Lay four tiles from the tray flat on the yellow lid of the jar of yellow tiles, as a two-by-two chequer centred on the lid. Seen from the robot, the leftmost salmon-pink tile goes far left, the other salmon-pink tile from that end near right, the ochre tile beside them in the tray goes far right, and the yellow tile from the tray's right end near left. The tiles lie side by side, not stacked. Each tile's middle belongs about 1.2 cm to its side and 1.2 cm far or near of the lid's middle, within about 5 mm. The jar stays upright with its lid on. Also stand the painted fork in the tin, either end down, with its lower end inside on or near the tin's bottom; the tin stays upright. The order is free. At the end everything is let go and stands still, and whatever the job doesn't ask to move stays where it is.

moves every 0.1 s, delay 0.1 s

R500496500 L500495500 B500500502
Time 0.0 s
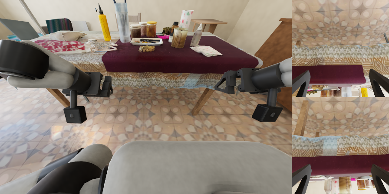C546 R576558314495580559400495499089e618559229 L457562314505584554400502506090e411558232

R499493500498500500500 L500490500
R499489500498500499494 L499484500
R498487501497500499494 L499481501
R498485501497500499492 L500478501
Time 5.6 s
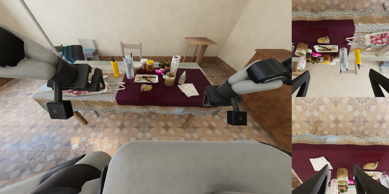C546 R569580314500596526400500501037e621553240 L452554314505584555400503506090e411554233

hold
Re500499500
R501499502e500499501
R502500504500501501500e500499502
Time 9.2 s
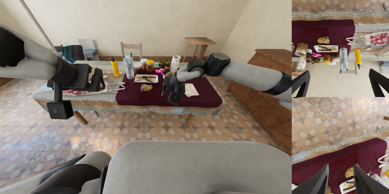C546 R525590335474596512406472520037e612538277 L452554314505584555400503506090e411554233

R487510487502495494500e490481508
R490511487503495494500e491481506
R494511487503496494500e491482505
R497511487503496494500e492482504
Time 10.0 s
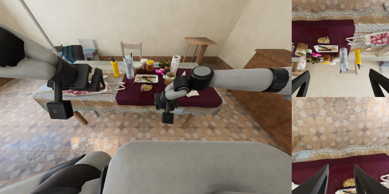C546 R521602321491599513401490506037e606526281 L452554314505584555400503506090e411554233

R505508494503498495500e494488501
R505508495502498496500e495489500
R506506497502498497500e496491500
R505504499502498497500e497492499
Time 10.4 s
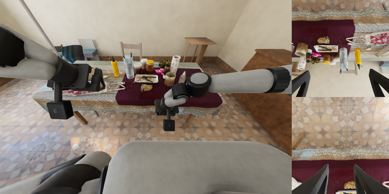C546 R523606317497599515400497503037e603522282 L452554314505584555400503506090e411554233

R504502499e498494500
R502501500e498496500
R501500502e499498500
R501500502
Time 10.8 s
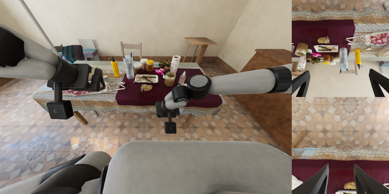C546 R524607316500599517400500500037e602520281 L452554314505584555400503506090e411554233

R501500502
hold
hold
hold
hold
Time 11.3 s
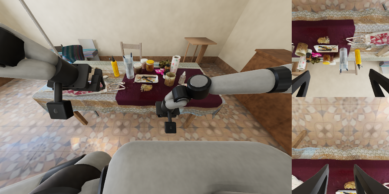C546 R524607316499599517400499501037e602519282 L452554314505584555400503506090e411554234

B505501500
B510501500
B515502500
B518503501
B519504501
B519504501
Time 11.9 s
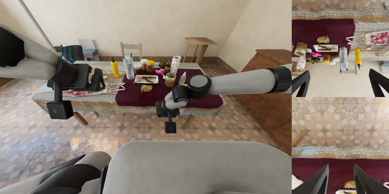C546 R522604316499599517400499501037e601515281 L450550314505584555400503506090e409550233

B519504500
B519504500
B519503501
B519503501
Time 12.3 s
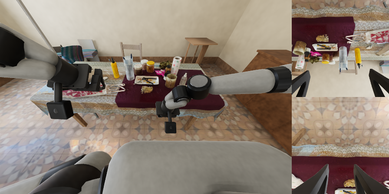C546 R528609317499599517400499500037e606521282 L455556314505584555400503505090e415556232

B519503501
B519504501
B520504501
B520504500
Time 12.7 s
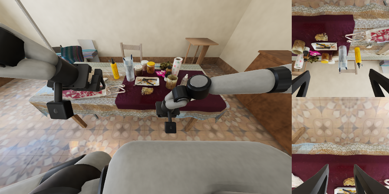C546 R524608317499599517400499500037e602520282 L452554314505584555400503506090e411555233

B520504500
B519504501
B519504501
B519504501
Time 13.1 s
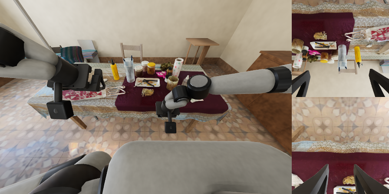C546 R526612322499599517400499500037e604524288 L453558319505584555400503505090e413558238

B519504501
B519504501
B519504501
B519503501
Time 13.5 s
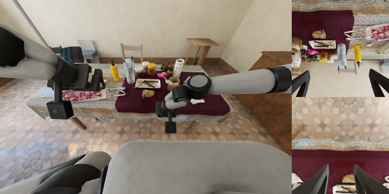C546 R522608317499599517400499500037e601520282 L450555314505584555400503506090e409555233

B519503501
B519503501
B519504500
B519504500
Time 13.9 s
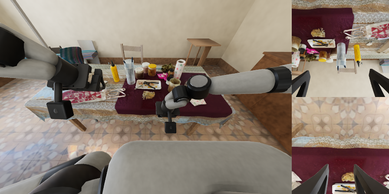C546 R524611317499599517400499500037e603522283 L452557314505584555400503505090e411557233

B519504501
B520504501
B520504501
B520504501
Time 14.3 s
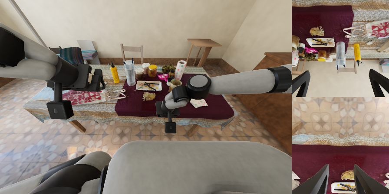C546 R521603316499599517400499500037e600515282 L449550313505584555400503505090e409550231

B519504501
B519504501
B519504501
B519503501
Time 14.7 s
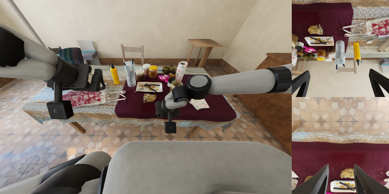C546 R525607316499599517400499500037e603519281 L452554313505584555400503506090e411554232

B519503500
B519503500
B519504501
B519504501
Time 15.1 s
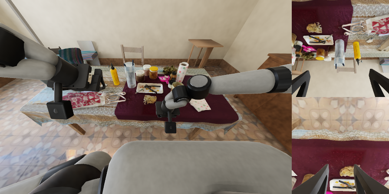C547 R524603316499599517400499501037e602515281 L451549313505584555400503506090e410550232

B519504501
B519504501
B519504501
B519504501
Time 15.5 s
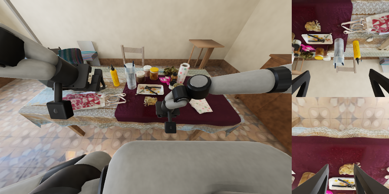C546 R522609317499599517400499501037e600521282 L450555315506584555400503506090e408555235

B519504501
B519504500
B520503500
B520503501
